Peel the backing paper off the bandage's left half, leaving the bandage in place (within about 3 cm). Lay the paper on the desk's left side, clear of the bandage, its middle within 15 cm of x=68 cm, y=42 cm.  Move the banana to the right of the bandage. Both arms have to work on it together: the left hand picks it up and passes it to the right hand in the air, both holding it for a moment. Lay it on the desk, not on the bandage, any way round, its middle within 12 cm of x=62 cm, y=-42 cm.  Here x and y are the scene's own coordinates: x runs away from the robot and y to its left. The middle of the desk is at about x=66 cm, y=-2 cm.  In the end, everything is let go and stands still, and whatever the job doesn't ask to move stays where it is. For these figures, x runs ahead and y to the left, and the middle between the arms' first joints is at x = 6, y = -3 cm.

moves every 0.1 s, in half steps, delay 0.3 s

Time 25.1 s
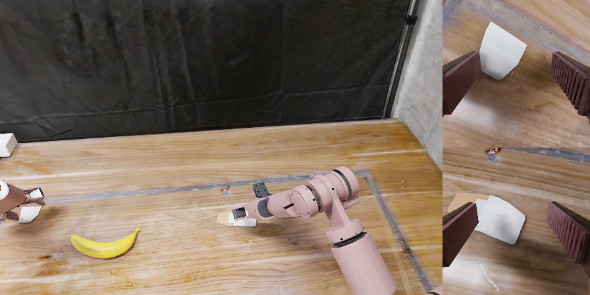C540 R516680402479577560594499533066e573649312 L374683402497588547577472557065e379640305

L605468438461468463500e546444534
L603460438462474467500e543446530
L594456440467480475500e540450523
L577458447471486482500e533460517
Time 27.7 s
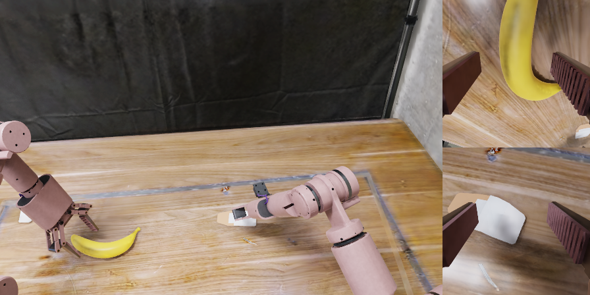C540 R516680402479577560594499533066e573649312 L418682376532595500534488593064e396624316

L506518499
L504514499
L502506498500500500460
L500502498500500500460
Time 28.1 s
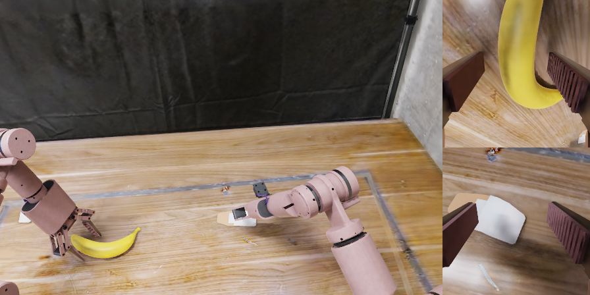C540 R516680402479577560594499533066e573649312 L419686376532595501534488593060e397626315

L500500500500500500460
L500500500500502500469
L500500500500502500469
L500500500500500500469
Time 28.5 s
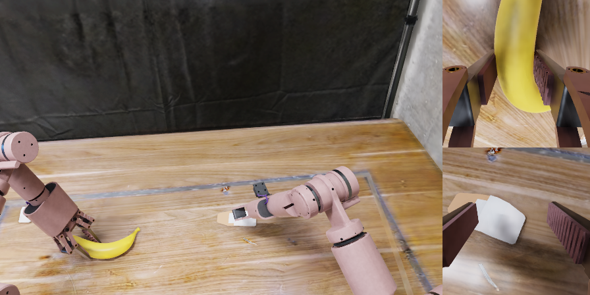C540 R516680402479577560594499533066e573649312 L420687376532595500534488593033e397626314

L500488500
L500478500
L500472500
L500472500
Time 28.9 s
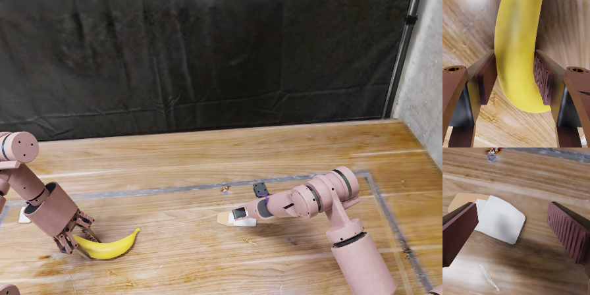C540 R516680402479577560594499533066e573649312 L419687375531595500535489593033e397626315

L502472502
L502472502
L500484502
L500496502e489498502
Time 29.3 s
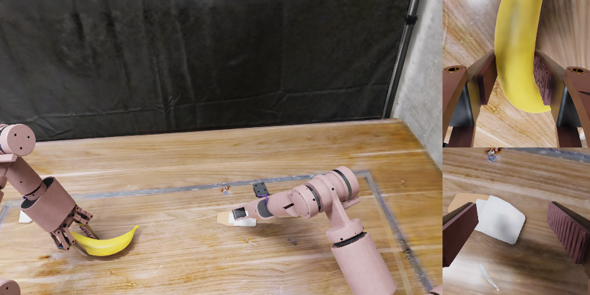C540 R516680402479577560594499533066e573649312 L420681375531595500536489593033e397624316

hold
hold
hold
hold
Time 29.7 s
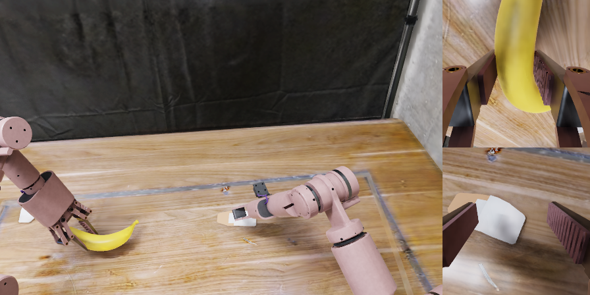C540 R516680402479577560594499533066e573649312 L420679376531595500535489593033e397623316

R494498501500496498500e497496503
R474490497499486494500e491486512
R449478491500474490500e481472523
R429464487503462484500e475460530
R421456479505452478500e470448535
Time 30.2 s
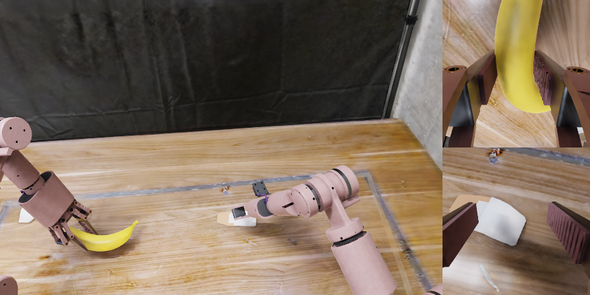C540 R514679402478577560593497538066e572647314 L420679376531595500535489593032e396623316

R412448473505446475500e463434537
R414444470506442473500e462426537
R422438465508440471500e462422533
R435438462510442471500e466420527
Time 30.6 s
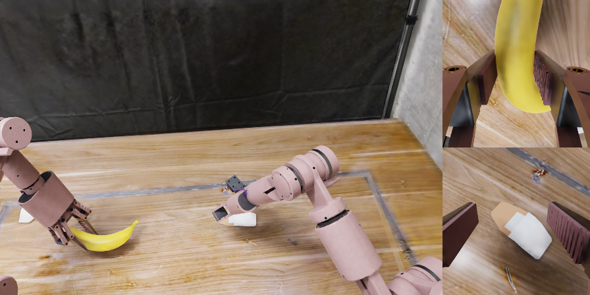C540 R497670398471580552572483567066e566636320 L420679376531595500535489593032e396623316

R443440459511444470500e467420522
R456444464510448471500e468420516
R468448469509454475500e476430509
R479458473508464479500e480440506
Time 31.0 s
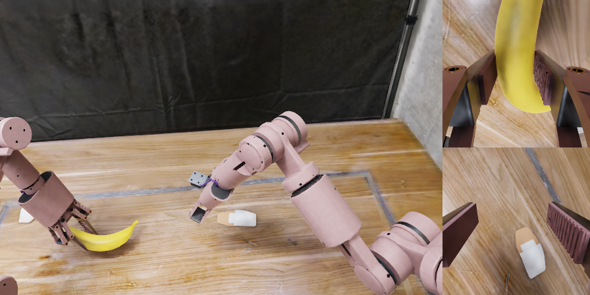C540 R482658389468584543529465589066e559620326 L420679376531595500535489593032e396623316

R486470481505476485500e485456501
R492482490504486491500e490472500
R497492495503494497500e498490500
hold
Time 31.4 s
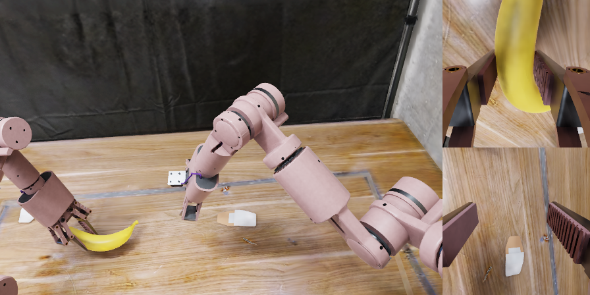C540 R477649383470587539497459591066e554608328 L420679376531595500535489593032e396623316

hold
hold
hold
L546482524514512503490e528490502
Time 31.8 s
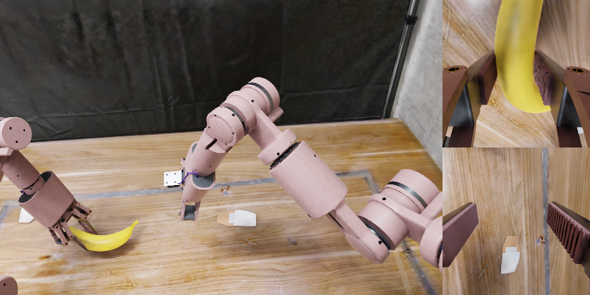C540 R477648383471587539494458590066e554606328 L420679376531595500535489593032e400621316

L651428577547542510490e590464501
L733368598571562513490e632442493
L707372564560550509490e609450486
L595436522528522504490e547478492
L518488502506504501490
hold
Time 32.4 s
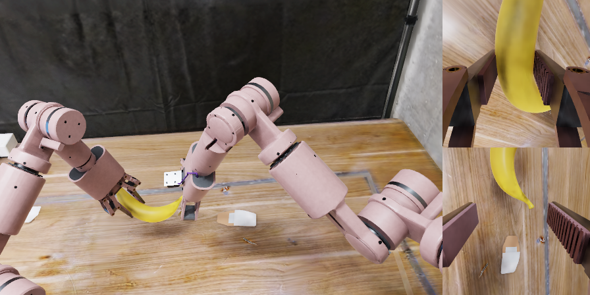C540 R477648383471587539494458590066e554606328 L458657392530591529565459564032e414616316

hold
hold
R497510505495496505500
R496518511492492510500
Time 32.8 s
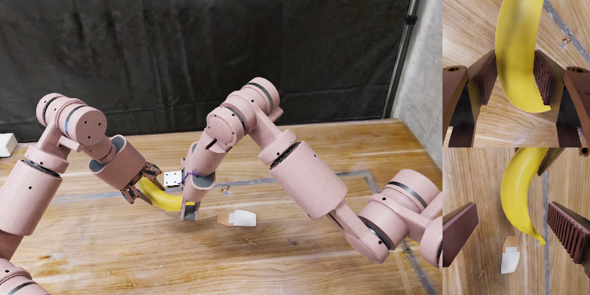C540 R477648383471587539494458590066e554606329 L460656392529591530566458562032e418614315

R500516508494494507500
R498516508497496505500
R496516509497494505500
R498516508497496505500
R497514505497498503496
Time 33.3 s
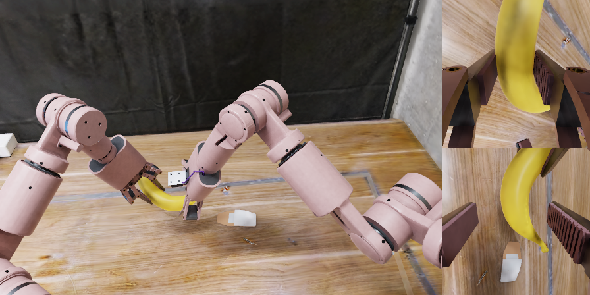C540 R475651384464587533491461592066e556609330 L460656392529591530566458562032e418614315

R495514505
R495512505
R497508503
R498508502
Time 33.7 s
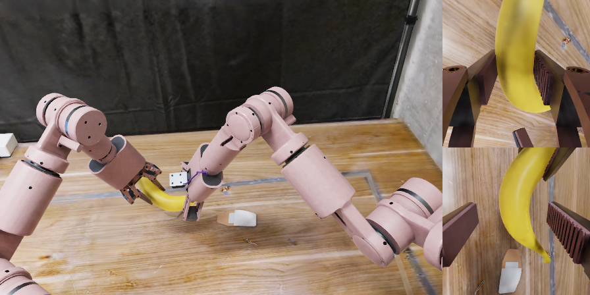C540 R474655386461586531490462592063e557610330 L460656392529591530566458562032e418614315

R496508501
R495508503
R497508503
R498508502
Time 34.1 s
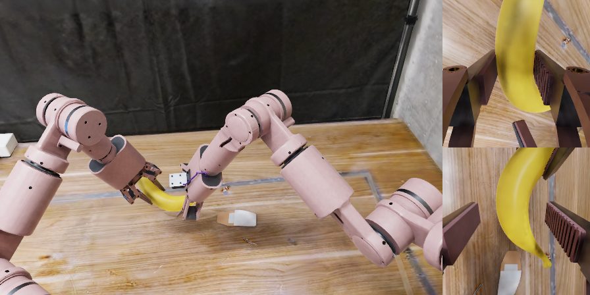C540 R474656386460586531490462592063e557611330 L460656392529591530566458562032e418614315

R498506502
R498504502
R498504502500500500494
R498504502500500500494
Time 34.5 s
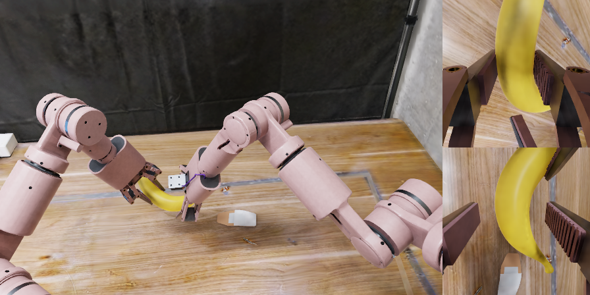C540 R473658387460586531490462592063e557611329 L460656392529591530566458562032e418614315

R498504502
R500504502
R500504500
R498504502
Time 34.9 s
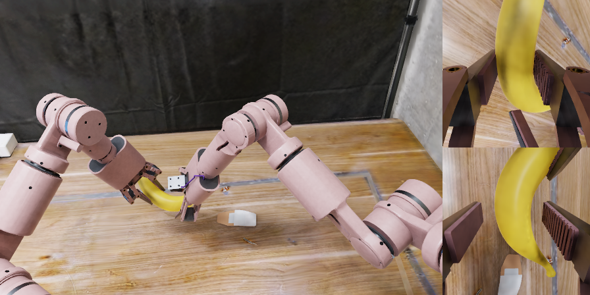C540 R473659387461586531490462592057e556611329 L460656392529591530566458562032e418614315

R498504502
R498504502
R498504502
R498504502
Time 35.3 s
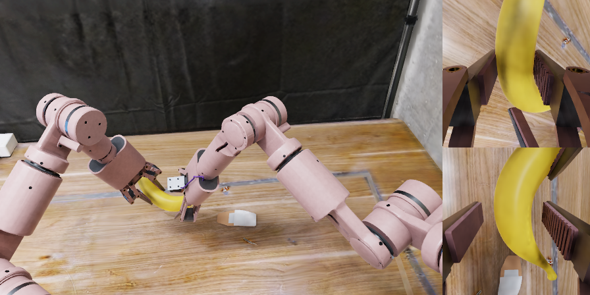C540 R472659387461586531490462592057e556611329 L460656392529591530566458562032e418614315

R500504500
R500502500500500500460
R500500500500500502460
R500500500500500500460
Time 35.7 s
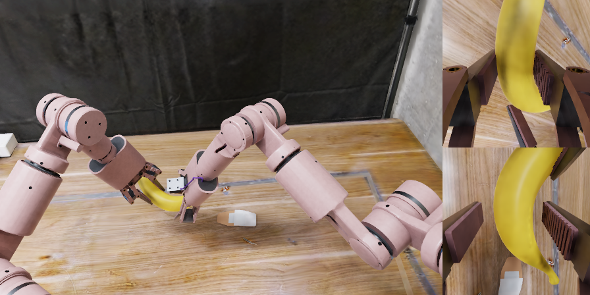C540 R472660388461587531490463592057e556611329 L460656392529591530566458562032e418614315

R500502500500500500468
R498500500500500500468
R502500500500500500468
hold
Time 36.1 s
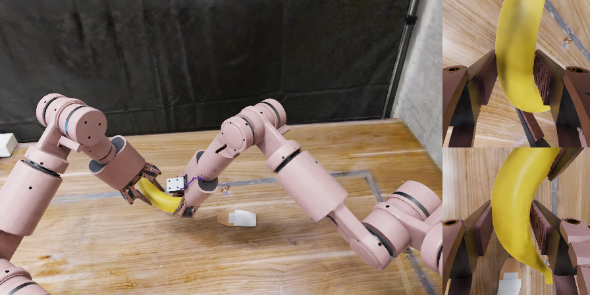C540 R472660388460586531489462592033e556611329 L460656392529591530567458562032e418614315

hold
hold
hold
L500500500500500500527
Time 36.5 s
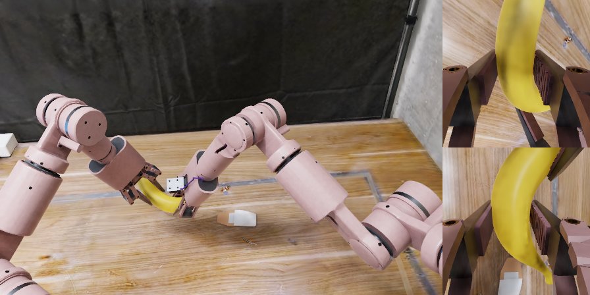C540 R472660388460586531490462592033e556611329 L460656392529591530567458562032e418614315

L500500500500500500527
L500500500500500500523
L500500500500500500506
hold
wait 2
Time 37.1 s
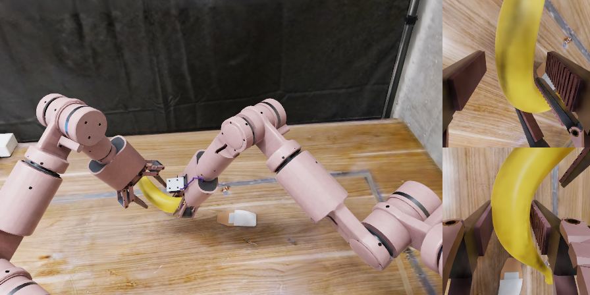C540 R472660388460586531490462592033e556611329 L460656392529591530567458562057e418614315

L497490497
L493482494
L493480494
L493478494
L493478492e481494510
L495480493e479494512
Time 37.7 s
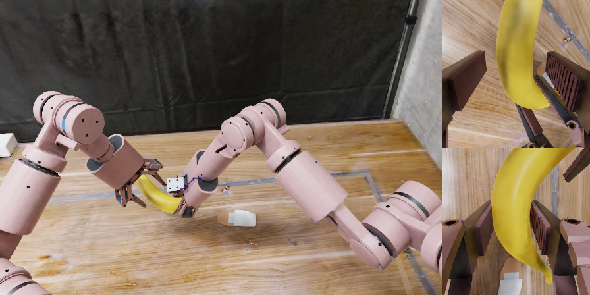C540 R472660388460586531490462592033e556611329 L459653391529591530567459562057e418613315

L491480496
L493478496
L497488497
L498496500
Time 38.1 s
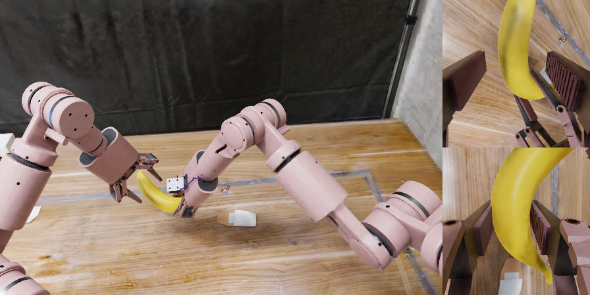C540 R472660388460586531490462592033e556611329 L457649390529591530567459562057e416612317

hold
hold
hold
R517508506494506501490e509506504
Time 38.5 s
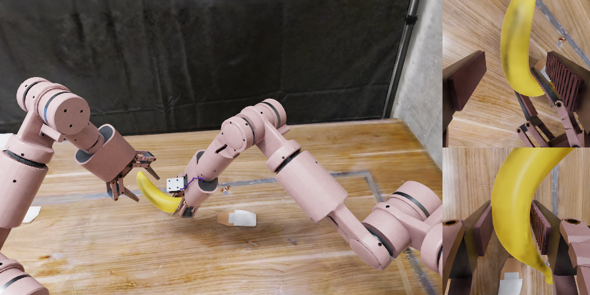C540 R472660388460586531490462592033e558613330 L457647389529591530567458562057e416611317

R569528521480518506490e537532516
R639550540467534511490e579564525
R709570548461548512490e615586524
R757574540464554507490e642594514
R790572523467556499490e656586498
R797558496475552495490e658574480
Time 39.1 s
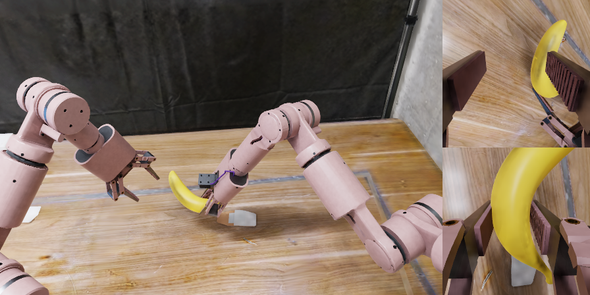C540 R499669394460589521513483598033e572622332 L457647389529591530567458562057e416611317

R771542476484544486490e644556469
R708522466491532484490e613532471
R628512474494518489490e570516480
R549504490499506496490e526506491
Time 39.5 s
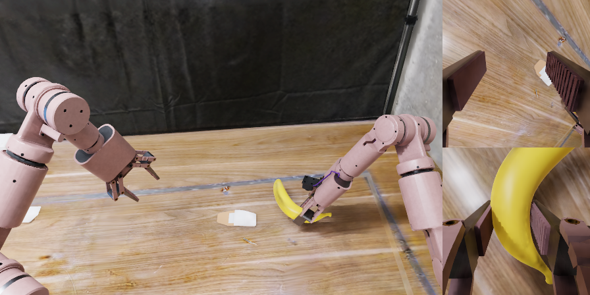C540 R560682393470594516549500587033e600637331 L457647389529591530567458562057e416611317

R509502498
hold
hold
hold
